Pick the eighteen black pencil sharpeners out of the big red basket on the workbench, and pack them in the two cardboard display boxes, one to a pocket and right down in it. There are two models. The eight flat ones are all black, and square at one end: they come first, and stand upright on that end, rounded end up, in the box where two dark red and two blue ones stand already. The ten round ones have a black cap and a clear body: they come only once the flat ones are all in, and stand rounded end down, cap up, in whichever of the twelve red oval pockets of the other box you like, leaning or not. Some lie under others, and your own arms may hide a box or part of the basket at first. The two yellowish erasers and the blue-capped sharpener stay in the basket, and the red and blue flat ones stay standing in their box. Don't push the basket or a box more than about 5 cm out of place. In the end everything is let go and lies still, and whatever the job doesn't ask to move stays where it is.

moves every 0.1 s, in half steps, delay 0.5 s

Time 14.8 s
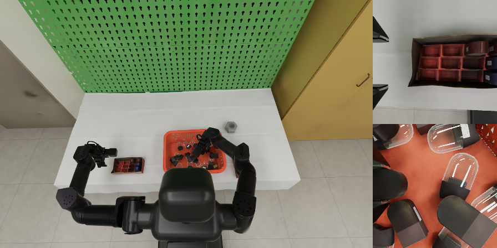C558 R532847401501600501417500556036e575754339 L359818371500600500501500400056e373743289

L544488503492482495500
R498470500 L562484508491480491500
R496440498500502502490 L564482508493478489500
R494442506 L549486509496484494500
R472454496497510510490 L552486507492484493500
R449458485495520516490 L562482506491476491500
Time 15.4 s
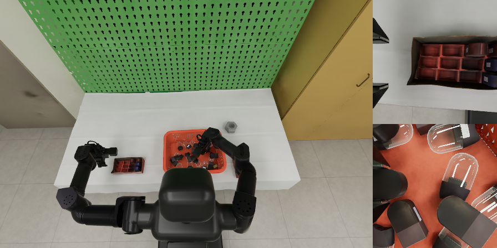C558 R532847401501600501417500556036e576753339 L361817371501600498506498400054e373743289

R461470489497514514490 L549488509497486492500e505502516
R461482485495514514490 L549486509494486494500e505498518
R449486481493522518490 L554480506490476493500
R433482475493524522490 L575476511491474489500
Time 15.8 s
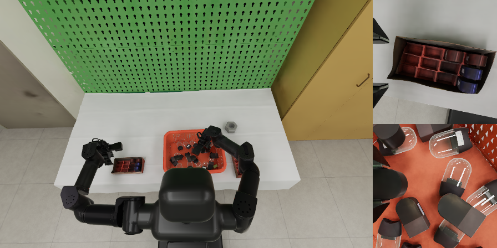C558 R531839400500600500419500558036e580751339 L371815371506599492521491403054e374746291

R435482476493524522490 L575478511491474489500
R435482476492526524490 L575478511491474489500
R433482475492526524490 L575476511491474489500e513494539
R436482474493524522490 L575476511491476489500e511486541
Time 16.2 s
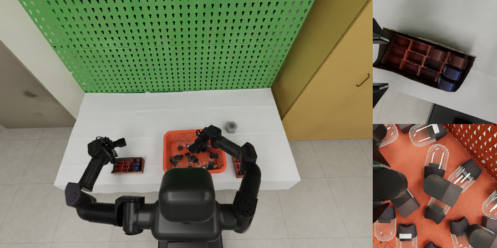C558 R523834398490599498427494568036e582751338 L381812371513598487535483408054e376748294

R436480474493524522490 L567472513490476493500
R434480473493524522490 L571474511491474491500
R433480475491524521490 L573476511491474491500
R432480473490524523490 L571474511491474491500
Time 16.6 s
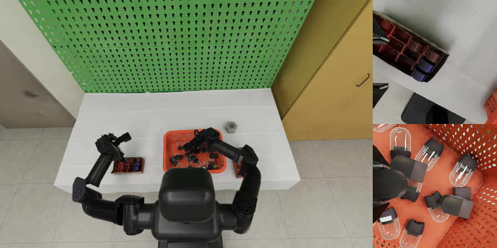C558 R509830393474596496443488581036e583755336 L395809372524596483551473419054e379752300

R433480475492524524490 L573474511491474491500
R434482473493524522490 L567476515487484483500
R459488481495514514490 L539484511493496487500
R485494489498504506490 L509492509
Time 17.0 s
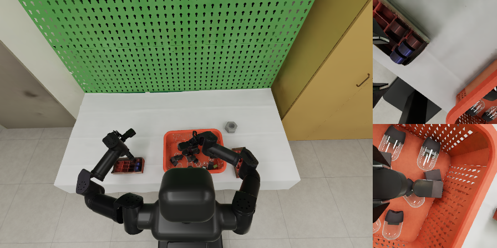C558 R497826389459591497461485591036e583760334 L409805373533592481565463433054e382750308

L502498502
hold
hold
hold
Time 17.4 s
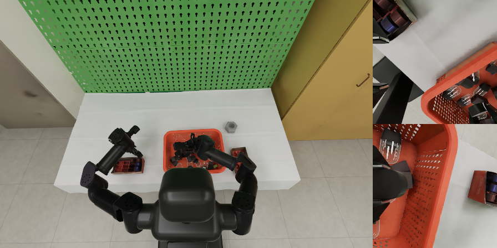C558 R485823384446584501478486597036e580766331 L421801375544587478569452447054e385748315

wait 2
R486496497498502504490 L510496503496496494500
R486496497 L508496503496496494500
R492500497 L506496498500490502500
R488498495498502504490 L516492495500482502500
R469492490495506510490 L532486494496468502500e479368515
R455488485493506514490 L544480495494454502500e479356517
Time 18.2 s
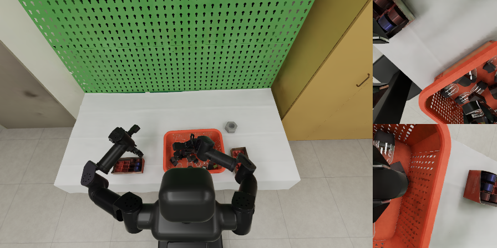C558 R483822384445583501480486597036e580767330 L422800375545587478569451447054e386748316

R449486481491506515490 L553462494494442504500e477366508
R451486483491508515490 L567444492492432499500e476384496
R453486483491508513490 L579430489490424497500e471400482
R453486481493506514490 L589416492488418495500e464412466
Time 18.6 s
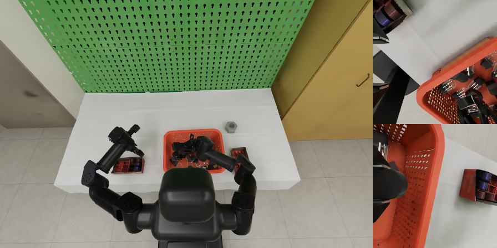C558 R481822383442582501482487598036e578768330 L424801375549584477568447449054e386747317

R447484480493506518490 L596410496488412493500e459422453
R449486479491508517490 L596408504486408493500e456434443
R465492486493506512490 L576410509482412495500e460448445
R473494488495504508490e492500501 L559432510480420497500e469464454
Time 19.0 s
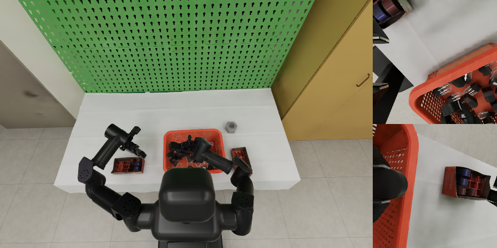C558 R471819380434575499489491599036e574772328 L427805374550584480573446458054e385739318

R476492492496502506490e494496506 L542456509478434499500e476478464
R480494493496500504490 L526480504480452501500e486488475
R482496495498502506490 L514502499486472503500
R486498495498504506490 L508514497494492502500
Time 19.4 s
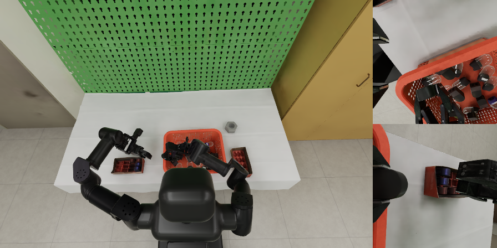C558 R462816377427568499495495600036e570776326 L438803372556582489577444468054e382733316

R488498495 L510512499
R486496495498500504490e499492508 L510512499
R486494495e499492508 L510514499
R490498497500502502490 L512514499500498498500
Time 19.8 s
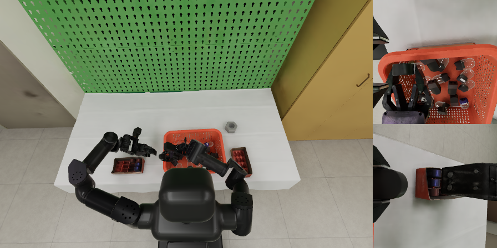C558 R458815375424565499497498600036e568776326 L445798374558581500581442497054e379730311

R494500498 L508508499
R496500498 L502504496
hold
hold
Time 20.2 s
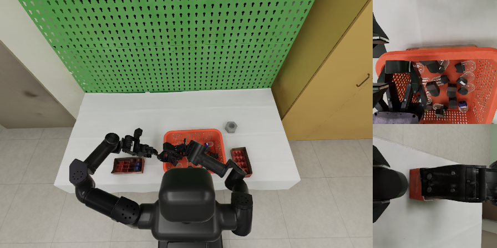C558 R455814374421562499498499600036e567777325 L447800374558582500582442500054e379730312

hold
L506508498
L512516499
L514516497
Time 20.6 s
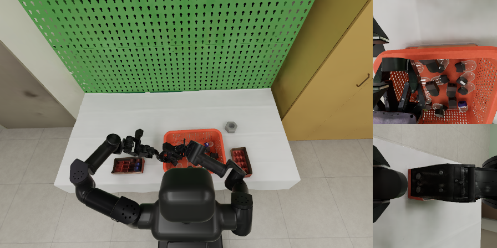C558 R454814374421561500499499600036e567777325 L448801374558581501581442500054e379731312

L514514497
L512514497
L512514497
L510512497
L510510499
L506506498
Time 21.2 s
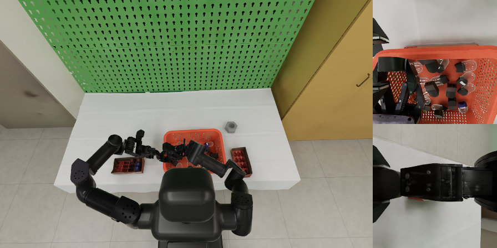C558 R454814374421561500499500600036e567777325 L450803374558581501581442501054e379731312

L504502498
hold
hold
L500502500500500500460
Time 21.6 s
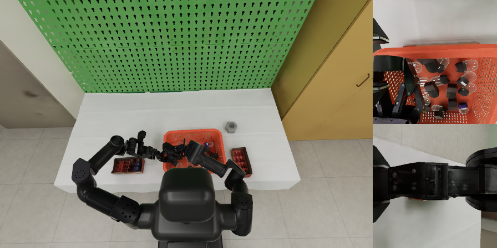C558 R454814374421561500499499600036e567777325 L452806373558581501581442500054e380732313

L500502500500500500460
L502502498500500500460
L502500500500500500475
L500500500500500500478
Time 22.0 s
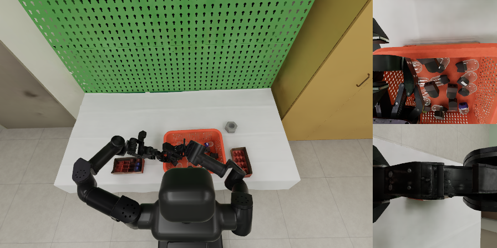C558 R454814374421561500499499600036e567777325 L453806373559581501581441500054e380732313

L500500500500500500478
L500500500500500500478
hold
R500500498500500500519
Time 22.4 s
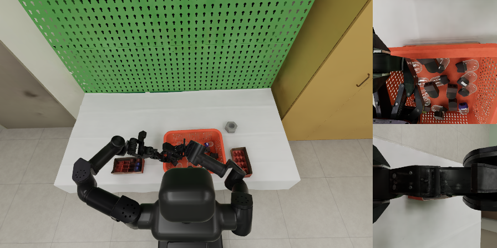C558 R454814374421561500499500600036e567777325 L453806373558581501581442500022e380733313

R500500498500500500519
R500500500500500500516
R500502500500500500505
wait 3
R518490501
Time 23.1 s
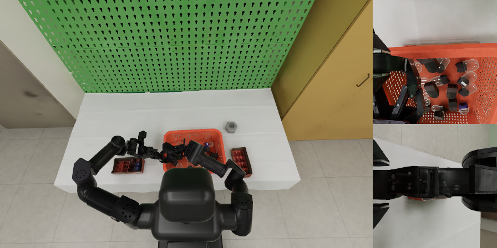C558 R454814374421561500499499600050e567777325 L453806373558581501581442500022e380733313

R536478500
R556474504500500496500 L482484499500504502490
R564476506501500492500 L462470499502510502490
R567486511503500488500 L443474510508518507490
R567492511505498486500 L437486514511526509490
R567502511503498484500 L441492514513530511490
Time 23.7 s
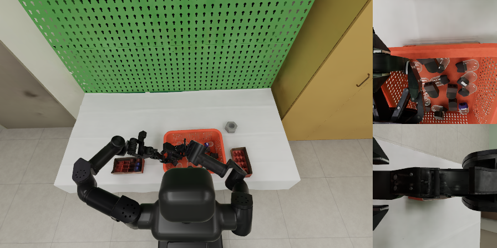C558 R456813374421561500499499600053e569776325 L453806373558581501581442500022e380732313

R567508511503500484500 L445492512513530511490
R567512511503500484500 L447494510511530509490
R568512509503498482500 L447494508511530509490
R568512509505498482500 L451496507511532509490
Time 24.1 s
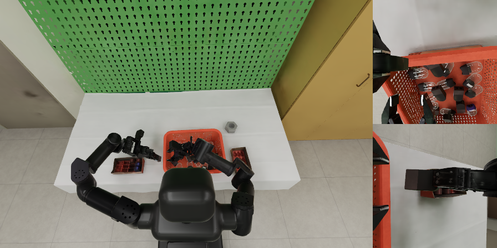C558 R469809375425566500499499600053e578773325 L444803372555583496583444490022e380731313

R567510511505498482500 L452498505509532509490
R570512509503500482500 L448498502509532511490
R569512511503500482500 L446500502511532511490e489472483
R568512509503498482500 L444498502511534511490e487474479
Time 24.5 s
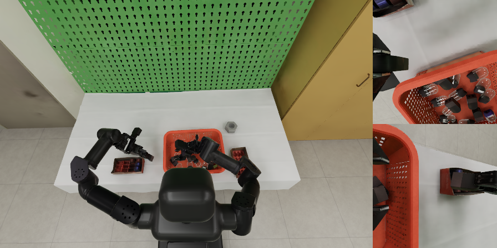C558 R482811377433574501498498600053e586769326 L432803374547588492582453467022e382729316

R567512511503498482500 L438498502511532513490
R567510511503498484500 L444500502511532511490
R569510511503500484500 L442504502511532511490
R570512509503500482500 L442506502509532511490
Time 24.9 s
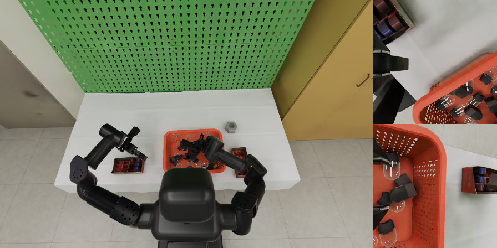C558 R496814379442582502497495600053e592764326 L421804375539591488574461445022e381727314

R568512509503498482500 L442508502509530511490
R568512509503498482500 L442508502509530511490
R567510511503500482500 L440508502509530509490
R568510509503500484500 L438508502511530509490
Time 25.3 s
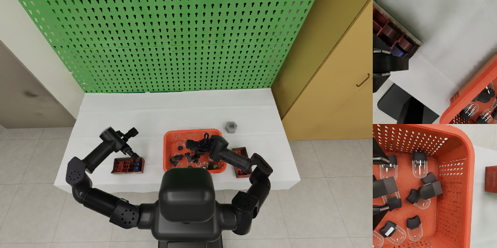C558 R510816381452588503496494600053e598759325 L409804376528595488561473426022e378724310

R568510509503498484500 L436508502511530511490
R570512509503498482500 L438508502509530511490
R569512511503500482500 L440508504509530511490
R567516511503500484500 L440510502509530511490
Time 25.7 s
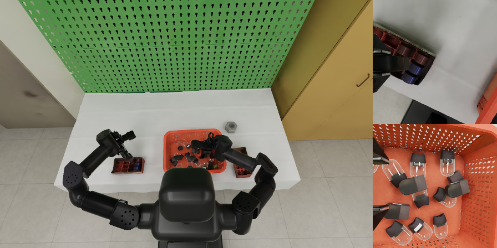C558 R524819383463593505494492600053e604755324 L398806377518598489543483412022e376725305

R560518508503500486500 L444510500509526509490
R542514505501500488500 L458508501506516506490
R526520504501500492500 L474516500504508504490
R516526505 L486524501502506502490
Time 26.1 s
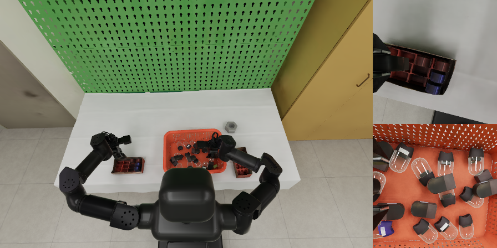C558 R537821385474596507493491599053e608751322 L386808378508599494522492403022e374726300

R512528501500498496500 L488526499502506502490
R510524499 L490522499
R508520499 L492516499
R508518499 L492514499500502502490
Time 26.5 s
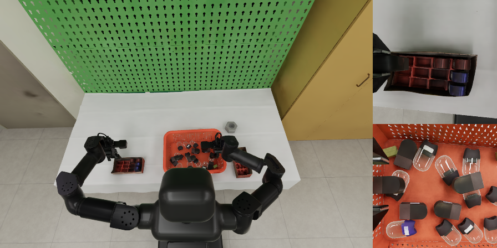C558 R547824387483598509492489599053e610749321 L377809378502600499506499400022e373727297

R506516498500500498500 L492514501
R506516500 L492514501500504502490
R506516500498500498500 L494514502
R506510498 L496508500
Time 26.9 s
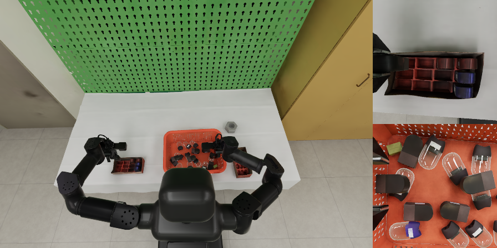C558 R550829387485598510491489599053e610750320 L375814378501600500503500400022e373727297

R502506498 L496504500
hold
hold
hold
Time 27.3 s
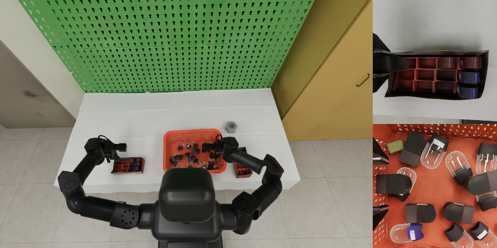C558 R551831388486598510491489599053e609751320 L374816378500600500501500400022e373728298

hold
hold
hold
hold
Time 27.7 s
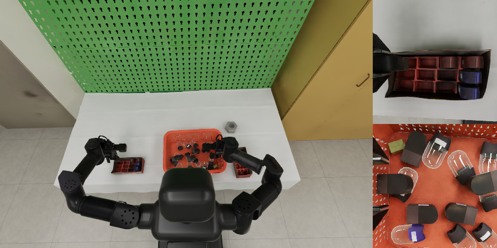C558 R551832388486599509491489599053e609751320 L373817378500600500501500400022e373728299

R498504500502500500500 L498506498
R496510498 L496510498500502502490
R496514498502500500500 L496514498
R496514498504500502500 L498514500
R496514498 L500516498
R498514498 L500516498
R496512502 L500516498
R498512504 L500514500
R498514504 L502514500
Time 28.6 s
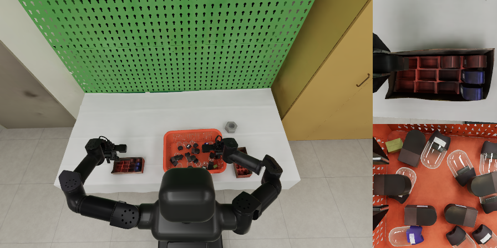C558 R551834388486598511490488599053e609752320 L373819378499600500500500400022e373728299

R498514502 L500514500
R498514500 L500516500
R498514502 L500516500
R498514502 L502516500
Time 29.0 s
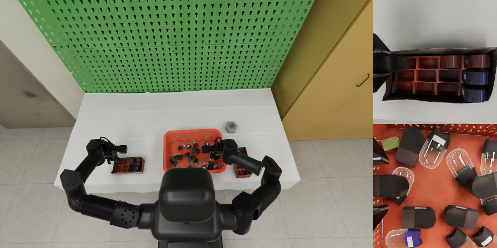C558 R550837387485598511491487599053e608753320 L372822378499600500500500400022e374729300

R498514502 L500514500
R498514502 L500514500
R498514502 L500516500
R498514502 L500510498
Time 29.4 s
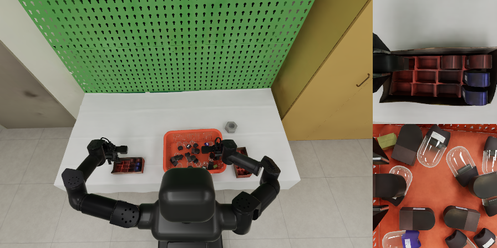C558 R550840388485598512491487599053e607755320 L372825379499600500500500400022e374729302

R498514502 L500504498
R498516502
R498516502
R500508500
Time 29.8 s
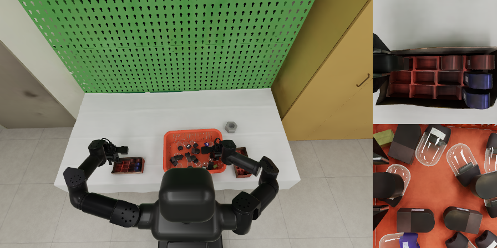C558 R549843388485598512491487599053e606756320 L373828379499600500500500400022e375730303

hold
hold
hold
L502504500502500500490
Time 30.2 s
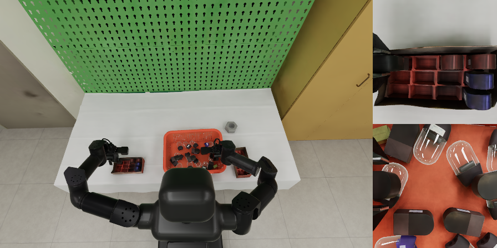C558 R549846389485598512491487599053e605757321 L373829379499600500500500400022e375730304

L502508500504500502490
L502512498
L500514496
L500514498
L500514498
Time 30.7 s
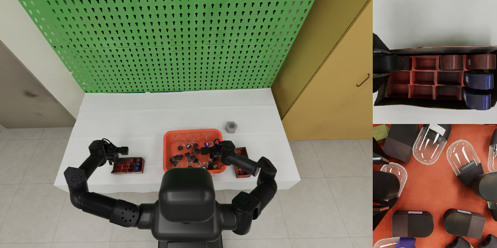C558 R549846388485598511491487599053e605758321 L373829379499600500500500400022e375730304

L500508498
hold
hold
hold
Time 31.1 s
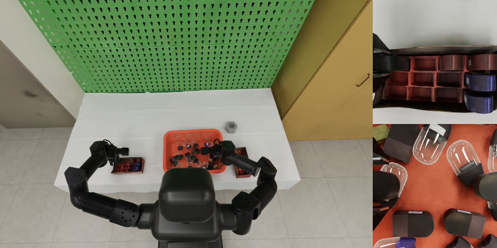C558 R549846388485598512491487599053e605758321 L373831379498600502500502400022e375731303

R500500502500500500460 L500500500500500500533
R500500502500500500460 L500500500500500500533
R500500500500500500460 L500500500500500500528
R500500500500500500465 L500500500500500500510
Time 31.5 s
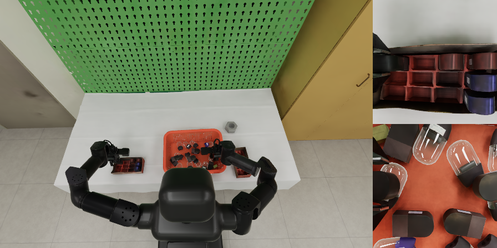C558 R549846388485598512491487599053e605758321 L373832378498600502500502400022e375731304

R500500500500500500465
R500500500500500500465
hold
hold
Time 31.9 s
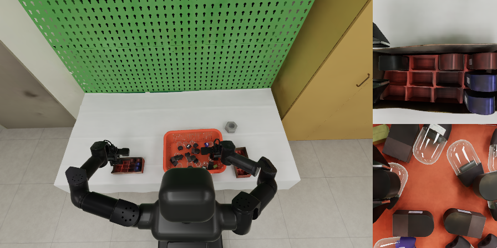C558 R549846389485598512491487599036e605758321 L373832378498600502500502400048e375731304

L500470500
L500440500
R496464498 L514416505500492498500
R494426496500500502490 L528406506500486496500
R468426498501502510490 L544430507498482494500
R448446497501506514490 L552458505496478494500
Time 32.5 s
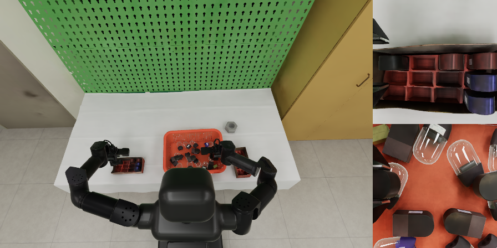C558 R549846389485598512491487599036e605757321 L373832378498600501500501400053e375731303

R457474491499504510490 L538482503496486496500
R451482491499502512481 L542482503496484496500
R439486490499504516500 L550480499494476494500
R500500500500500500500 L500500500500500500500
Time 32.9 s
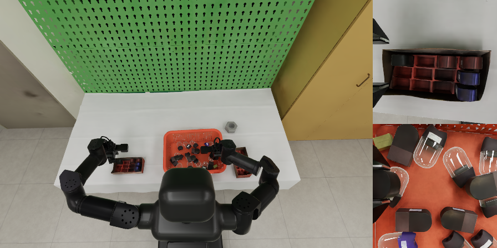C558 R548838388484598511491487599036e607755320 L376817377499600499507499400053e373728299

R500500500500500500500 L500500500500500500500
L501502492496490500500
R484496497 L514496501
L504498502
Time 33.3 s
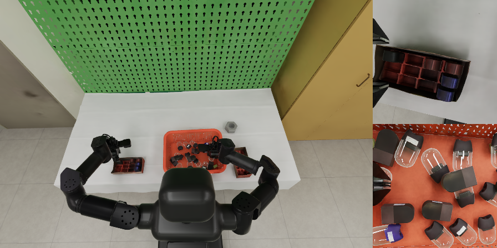C558 R538832386476596512496487599000e606755321 L384813377503600495523495403053e374727300

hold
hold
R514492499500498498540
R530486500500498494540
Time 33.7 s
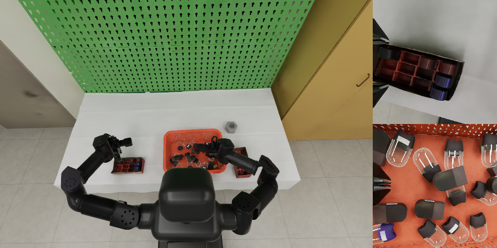C558 R536832386475596512496486599000e606756321 L385813377504600495525494403053e374727301

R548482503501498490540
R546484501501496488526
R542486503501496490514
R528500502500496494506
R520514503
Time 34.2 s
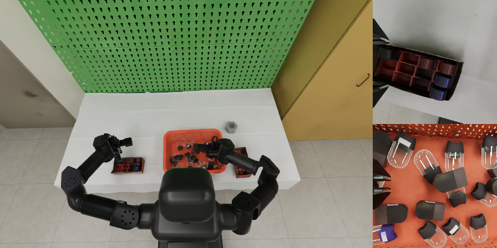C558 R538831386475596512496487599017e606755321 L385813377504600495525494403053e374726301

R516520501500500496500
R514518499
R512516499498500496500
R512516501
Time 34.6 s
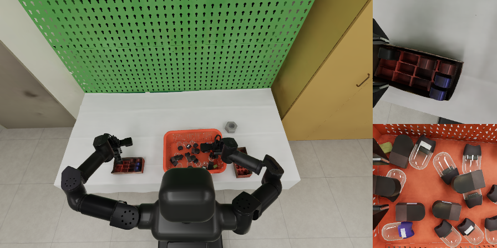C558 R546828386482598512493487599052e610751320 L385813377504600495525494403053e374726301

R510514501
R510512501500498498500
R506510498
R504506498
